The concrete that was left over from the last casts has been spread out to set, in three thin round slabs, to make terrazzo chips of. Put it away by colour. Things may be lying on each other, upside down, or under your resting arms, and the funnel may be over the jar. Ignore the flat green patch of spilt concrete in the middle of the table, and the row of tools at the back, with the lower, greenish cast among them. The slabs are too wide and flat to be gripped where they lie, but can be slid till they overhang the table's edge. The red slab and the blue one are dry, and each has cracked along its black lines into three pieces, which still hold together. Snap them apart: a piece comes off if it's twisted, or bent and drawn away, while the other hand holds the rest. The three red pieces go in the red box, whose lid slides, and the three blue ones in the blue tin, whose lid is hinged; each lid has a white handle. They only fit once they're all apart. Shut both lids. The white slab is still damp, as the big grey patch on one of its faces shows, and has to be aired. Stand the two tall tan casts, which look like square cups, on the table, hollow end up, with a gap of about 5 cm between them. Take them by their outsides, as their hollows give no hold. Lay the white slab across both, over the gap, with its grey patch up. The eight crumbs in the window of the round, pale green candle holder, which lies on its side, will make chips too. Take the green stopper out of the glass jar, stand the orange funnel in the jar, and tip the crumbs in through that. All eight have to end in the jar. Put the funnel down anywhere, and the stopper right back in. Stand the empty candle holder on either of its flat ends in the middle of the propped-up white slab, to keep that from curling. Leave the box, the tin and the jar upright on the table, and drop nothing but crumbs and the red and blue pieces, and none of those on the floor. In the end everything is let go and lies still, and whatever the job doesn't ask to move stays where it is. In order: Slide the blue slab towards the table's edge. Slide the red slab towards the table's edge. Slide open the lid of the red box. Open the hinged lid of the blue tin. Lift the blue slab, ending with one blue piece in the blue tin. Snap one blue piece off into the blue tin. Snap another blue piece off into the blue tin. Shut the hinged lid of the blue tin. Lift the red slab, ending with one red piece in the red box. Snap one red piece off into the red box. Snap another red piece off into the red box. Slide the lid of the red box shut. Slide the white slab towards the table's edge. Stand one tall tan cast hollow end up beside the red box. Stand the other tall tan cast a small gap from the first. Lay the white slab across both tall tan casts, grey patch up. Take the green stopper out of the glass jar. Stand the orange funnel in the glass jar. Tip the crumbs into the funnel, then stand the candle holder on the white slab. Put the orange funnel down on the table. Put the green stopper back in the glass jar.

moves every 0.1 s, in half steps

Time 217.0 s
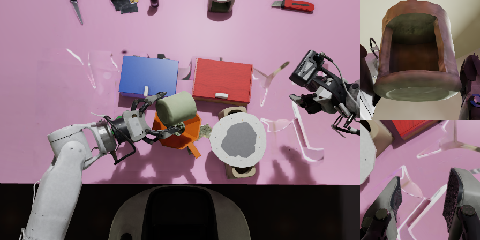C580 R566683299454582535560499580042e624628204 L494687288591520536469476592078e416671188

L509496495493514537490
L515494494494514535490
L517494496496512536490e463486556
L525496491495514538490e472486563
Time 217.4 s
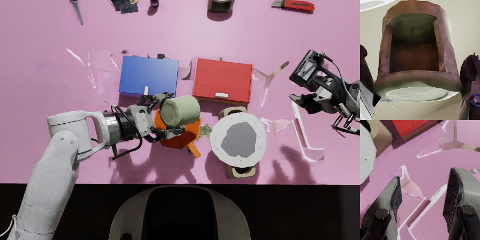C580 R566683299454582535560499580042e624628204 L496688286585545526484476596078e411670197

L531498490493514537490
L546494485494514535490
L554494484494514534490e499480591
L567492480494514532490e500472601
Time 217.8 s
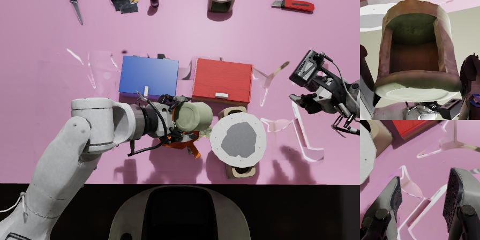C580 R566683299454582535560499580042e624628204 L506688283573567515498480598078e412667212

L563500481496514536490
L550498486497510524490
L556494485498508518490e528472572
L560502483495508524490e536462583
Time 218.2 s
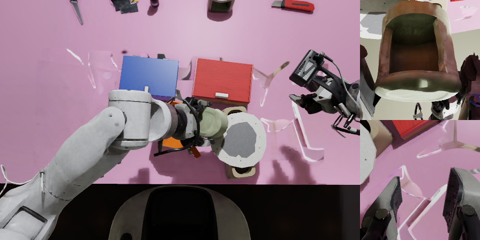C580 R566683299454582535560499580042e624628204 L517688279560579508507485599078e418663227

L560500483497510526490
L562498485497510526490
L567498480495510528490e574452573
L560496483495508522490e560444570
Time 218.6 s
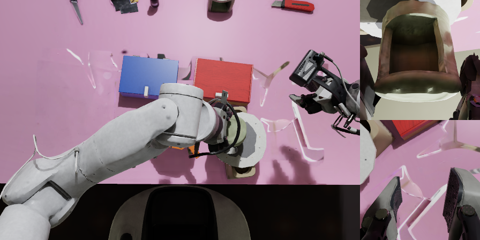C580 R566683299454582535560499580042e624628204 L529688274546589500516492598078e431655241

L545504493499508524490
L537512492497508526490
L540508489495508522490e560450538
L525504495498504514490e532450536
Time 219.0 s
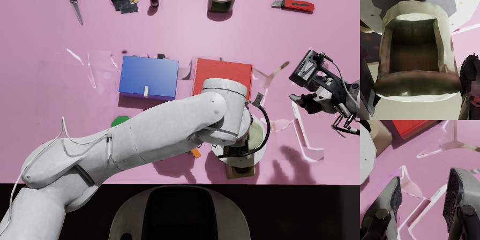C580 R566683299454582535560499580042e624628204 L537690271532595495522498598078e442647249

L507512507503502508490
L499520506
L500522502e492480515
L500520500e490474519
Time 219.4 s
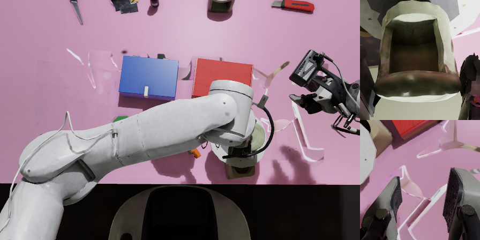C580 R566683299454582535560499580042e624628204 L538693271531595495523498597078e442642252

L495516509
L495516507
L498516504e494480513
L498514504e494472517
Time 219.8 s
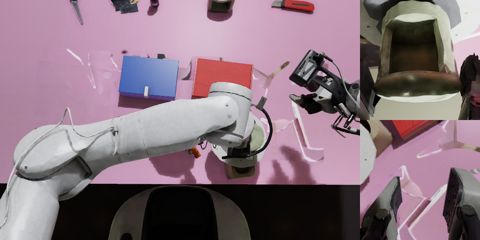C580 R566683299454582535560499580042e624628204 L538696271531595495523498597078e441639254

L493506509
L495502507
L500502504
hold
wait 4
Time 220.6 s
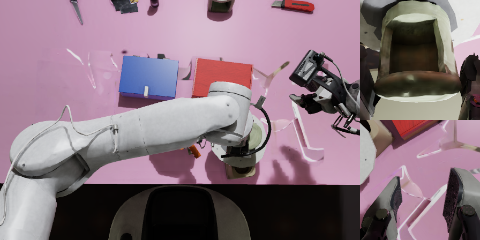C580 R566683299454582535560499580042e624628204 L538696272530595495523498597078e441637255

hold
L500498500500500500526
L500498500500500500526
L500498500500500500522
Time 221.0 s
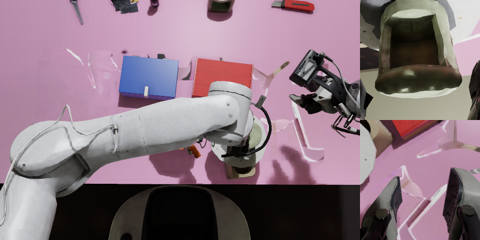C580 R566683299454582535560499580042e624628204 L538696272530595496522497597100e441637255

L498502500500500500506
hold
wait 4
L492472499
L486442500
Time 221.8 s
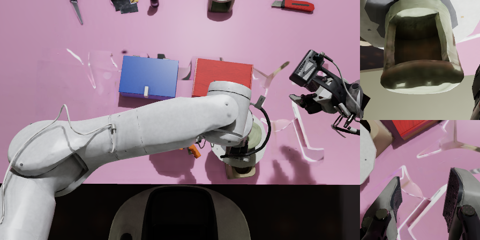C580 R566683299454582535560499580042e624628204 L537693272529595495523498597103e440636256

L485424506
R473492487498504496500 L474440519504502502495e474440529
R449482476495508493500 L460456529507504505495e466434530
R431474467495506493500 L449464540513504508500
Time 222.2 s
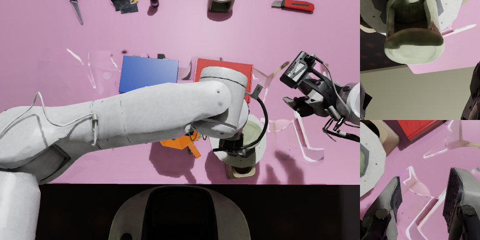C580 R560681296459584536565499576042e623628205 L531682275528596497524495597099e435627260

R431476467497506494500 L447484540511508509490
R431480467498506496500 L444500544511510509491
R431482467498506496500 L440510547513508510494e463460510
R431486467500506496500 L436514543513508512489e461456509
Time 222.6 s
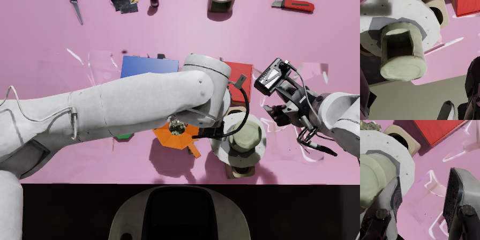C580 R549677290464586536569498572042e622631208 L522682283523597503530490595090e429622262

R429488467502506498500 L433516540512510514490
R430492465500506498500 L435516538511510511493
R430498465502506498500 L434520530509510511489
R427502467506506501500e480514532 L433524524508510513490e464472498
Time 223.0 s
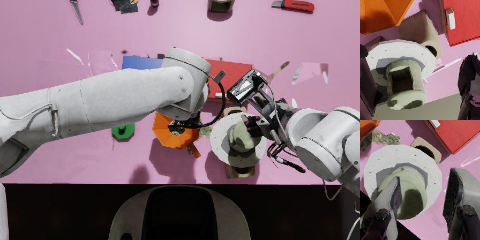C580 R534676284469586541574496567042e617636214 L507686290515598509539486591075e421618262

R430506465504506502500e480510532 L433526520508510513493e466468498
R433514468506506503500 L429526522508512513489
R433524468505506505500 L430530514506512513490
R434530462503506506500 L430532510505510513494
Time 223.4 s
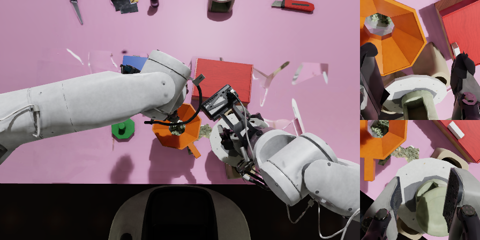C580 R522679278470583547579495561042e612641219 L493691294507599514548484586062e414614261

R438538464503506506500 L434538500502510514491e471488492
R442546467505504509500e475528509 L432540498502510514492e473486493
R444550467503504508500e475530503 L432536500502512514495
R448552467503506506500 L432536494503510512494
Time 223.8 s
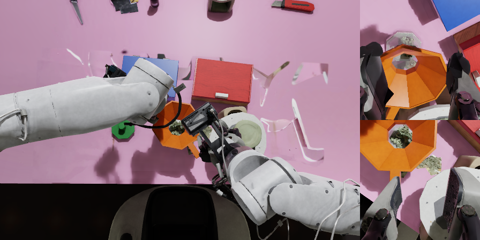C580 R511687273468579552582496557042e607647220 L480698294499599516556487582054e408613259

R447554469503506508500 L435540486501510512495
R450556468503504508500 L438544480499510512500e479492491
R470536478e475542473 L440544479497508512500e483488494
R490518487e485530472 L438540478498508514500
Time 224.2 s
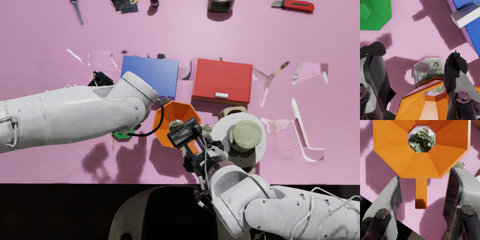C580 R503694269465576555584498555042e602655218 L468706291492598516562492578050e403613257

R500504498 L444538477499508512500
L464528480497504508500
L472524482495502505495e500482502
Re492516483 L473522487497504506495e503476506
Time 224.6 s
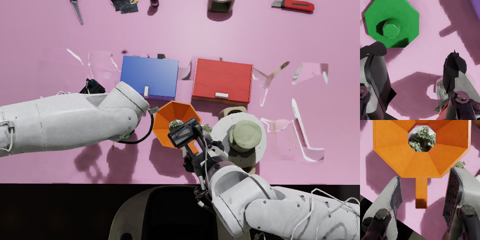C580 R503694269466576555584499555042e601656216 L461712287488598514565497576047e401613256

Re491518479 L471518492501504506500
R498504498 L479514491500504504500
L483512492
L485512492500502504500e509482507
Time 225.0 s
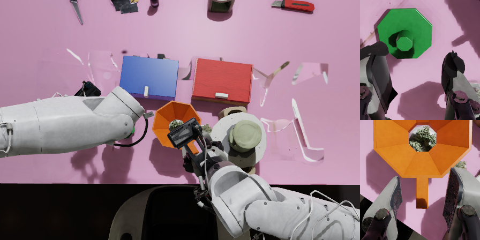C580 R503695269465576554584499555042e600659213 L457715286486598514567499574046e401611256

L485512492e513476510
Re494512485 L486506496500502504500
Re492514483 L488506497
L491508495500502504500
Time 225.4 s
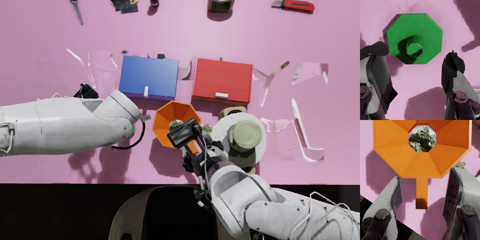C580 R503695269465576555584499555042e599660212 L455717285484598514568500574046e402608257

L492506497e509488505
L496504498e509488505
hold
hold
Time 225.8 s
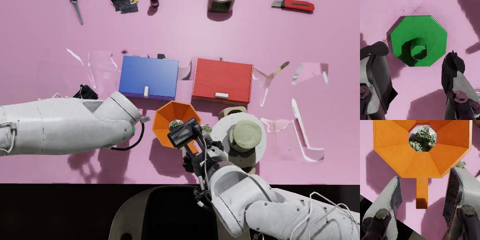C580 R503695269466576554584499555042e599660211 L454717284483598514568501573046e403607257

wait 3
R502520496
R505540493
R507536491
R505532491498502500500
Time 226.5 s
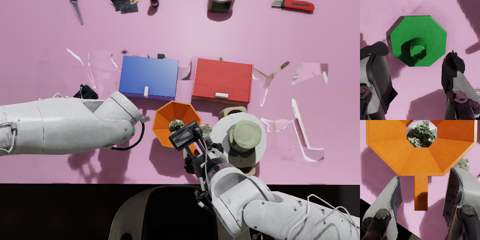C580 R504700268466576555584499554042e600661208 L454717284483598514568501573046e403607257

R503528494e495514473
R503532492e493514471
R500524496
R500520498
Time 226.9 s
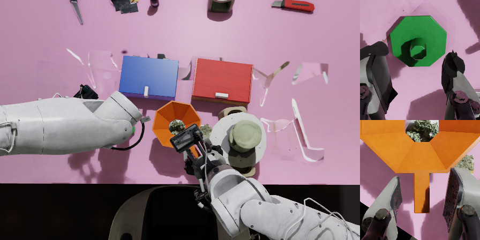C580 R504705267466576555584499554042e599663204 L454717284483598514568501573046e403607257

R500516498
R500516498
R500516496
R500516496
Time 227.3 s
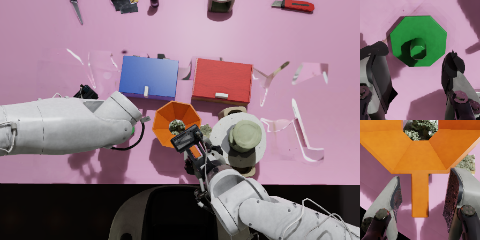C580 R504708268466576555584499554042e599663203 L454717284483598514568501573046e403607257

R500514496
R500508498498500500460e495506489
R500504496498500500460e495506489
R498502498500500500469
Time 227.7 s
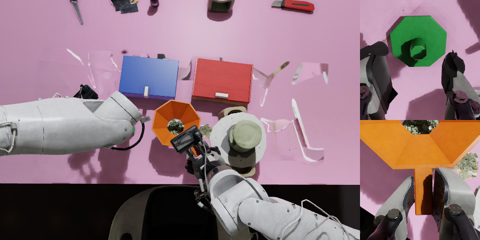C580 R504709267466576555584499554017e599664202 L454717284483598514568501573046e403607257

R500500500500500500483
R500500500500500500483
R500500500500500500483
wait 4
R500476500
R500452500
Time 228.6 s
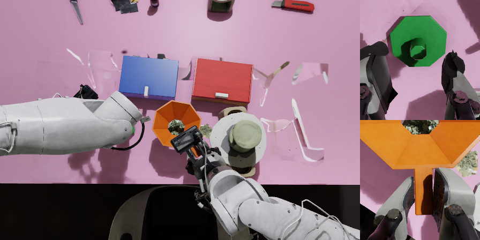C580 R505707266466577554584499554017e599663203 L454717284483598514568501573046e403607257

R500410504
R499386508
R517390538504506502490
R534408565504512502490
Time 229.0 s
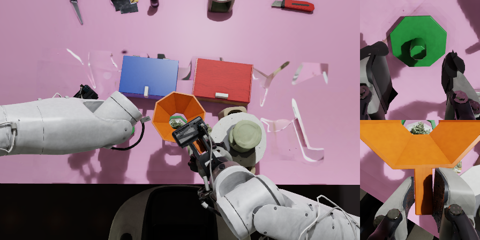C580 R507689270468578554586500552017e599661209 L454717284483598514568501573046e403607257

R545438574506514501490
R544458568506512501490
R545474562502512500490
R529480544502510500490
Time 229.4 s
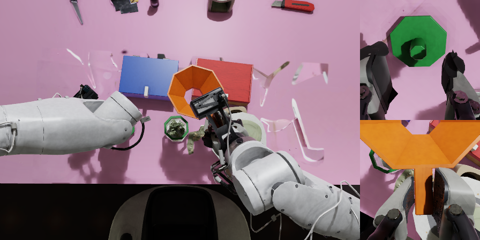C580 R515682282472577558590499544017e601658214 L454717284483598514568501573046e403607257

R531480542502510500490
R538478549500512500490e516474520
R549474560502514500490e519468524
R535480545504510498490
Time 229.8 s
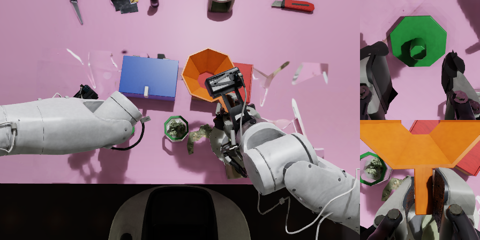C580 R522679291476577560593500537017e603654217 L454717284483598514568501573046e403607257

R540484535502512498490
R552484537500516500490
R565480544502520500490
R543486529502512500490e520476502
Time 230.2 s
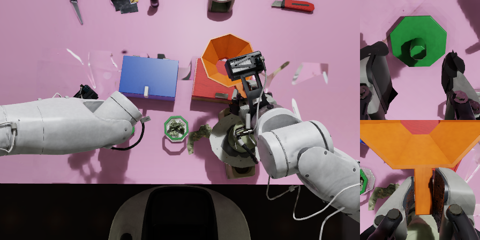C580 R532676298483577562596499528017e605651217 L454717284483598514568501573046e403607257

R546492518500514500490e525474495
R565494516500518500490
R578494518502522500490
R551496510502516500490
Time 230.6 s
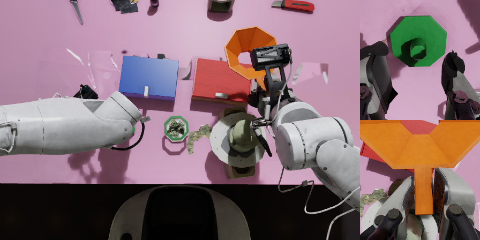C580 R544675301490576564599500516017e610647214 L454717284483598514568501573046e403607257

R547510498500514498490
R558518491500518500490
R572524487500522500490
R546516489500514500490
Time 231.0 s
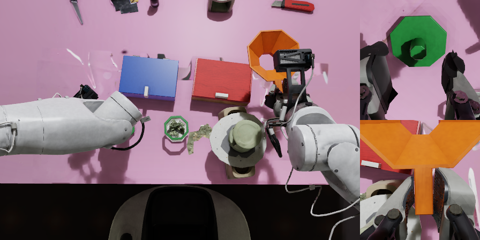C580 R555678299498577564600500503017e614646207 L454717284483598514568501573046e403607257

R535526480500510500490
R536538472500510500490
R545550461498514498490
R529534473498510500490e499514456
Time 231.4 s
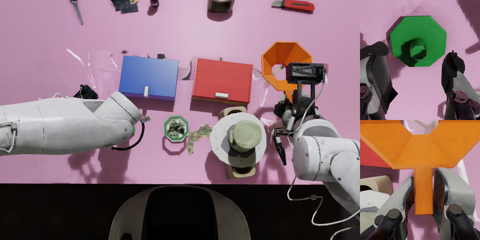C580 R562685295504576564600499495017e617645199 L454717284483598514568501573046e403607257

R522536470498506500490e494520451
R524544465502508502490
R528558455500510500490
R520540466498506500490
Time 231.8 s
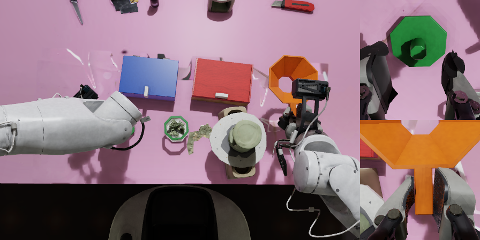C580 R567694288507576564599499489017e616647189 L454717284483598514568501573046e403607257

R518538466498506500490e486518450
R526542465500508500490e479524437
R528560453498510502490
R520540468498506500490
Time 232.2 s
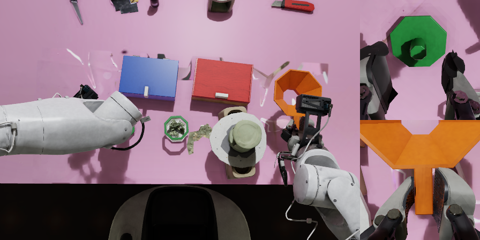C580 R572703282511576564599499484017e613650178 L454717284483598514568501573046e403607257

R520542468498506500490
R522542470500508500490e467522444
R522550464498508502490e459526439
R518542470498508502490
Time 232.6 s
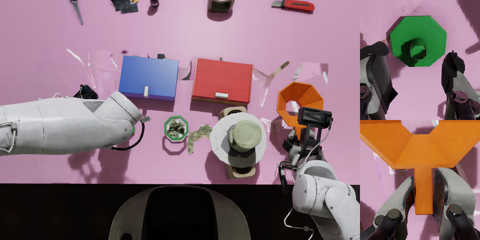C580 R576711276513577563598499480017e608653169 L454717284483598514568501573046e403607257

R514524484
R507520493e476516479
R504520500e470522478
R502524496
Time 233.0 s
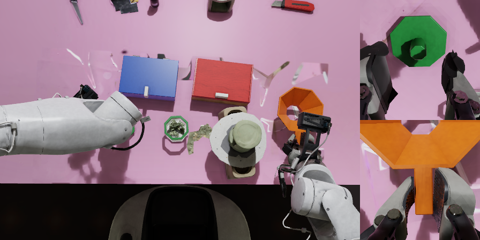C580 R577716275514577562598499479017e604655165 L454717284483598514568501573046e403607257

R502518498
R500514500
R500514500e479512489
R500514500e477514487
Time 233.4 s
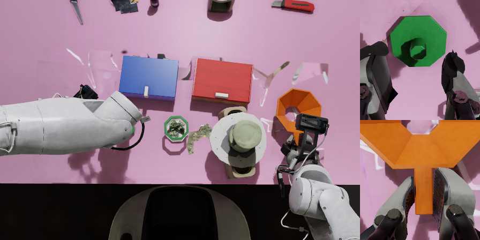C580 R577719274514577562598499479017e602657164 L454717284483598514568501573046e403607257

R502514498
R502510500
hold
hold
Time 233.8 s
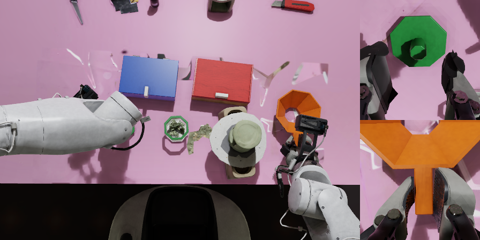C580 R578720274514577562598499479017e600658163 L454717284483598514568501573046e403607257

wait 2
L500514500
L500526498
L497532494498498500500
L497522494
